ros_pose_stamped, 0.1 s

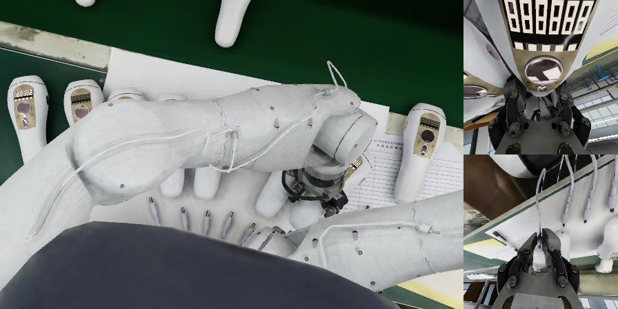R 192 -92 50, 10 -6 -99, 46 89 -1, 9. L 284 -143 48, -36 -13 -92, -42 -86 29, 54. Camera 190 -10 974, 16 4 -99, 24 -97 0
right_pose: {position: {x: 0.1919, y: -0.0918, z: 0.0495}, orientation: {x: 0.234, y: 0.970, z: -0.017, w: 0.057}}
right_gripper: {position: 0.0092}
left_pose: {position: {x: 0.2842, y: -0.1429, z: 0.0481}, orientation: {x: 0.952, y: -0.237, z: -0.162, w: 0.110}}
left_gripper: {position: 0.0544}

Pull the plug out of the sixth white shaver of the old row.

right_pose: {position: {x: 0.1915, y: -0.0906, z: 0.0495}, orientation: {x: 0.232, y: 0.971, z: -0.016, w: 0.056}}
right_gripper: {position: 0.0000}
left_pose: {position: {x: 0.2833, y: -0.1425, z: 0.0480}, orientation: {x: 0.952, y: -0.237, z: -0.161, w: 0.109}}
left_gripper: {position: 0.0405}
